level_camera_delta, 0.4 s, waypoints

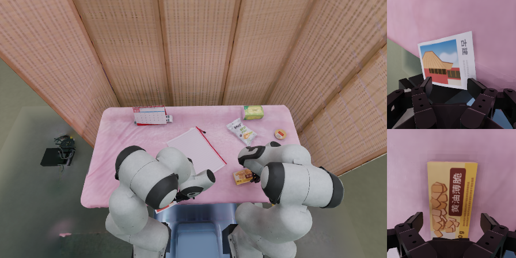R 340 1203 425, -19 98 -6, 30 0 -95, 85. L -104 1226 271, -61 77 -19, 74 64 22, 57. Camera 1256, 1 85 52, 100 -1 0

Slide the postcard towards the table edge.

R500500500500500500499 L499500501500500500501
